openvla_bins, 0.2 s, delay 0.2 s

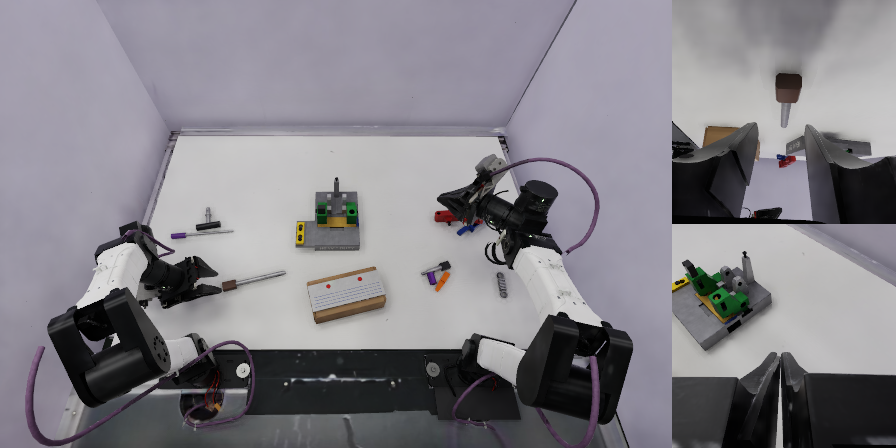R 252 -63 788, -70 -50 50, 70 -61 37, 0. L -303 146 832, 31 40 86, -31 -81 49, 42. Camera 853, 1 -51 -86

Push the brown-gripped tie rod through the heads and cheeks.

128 128 128 128 128 128 0 132 128 140 130 129 131 118
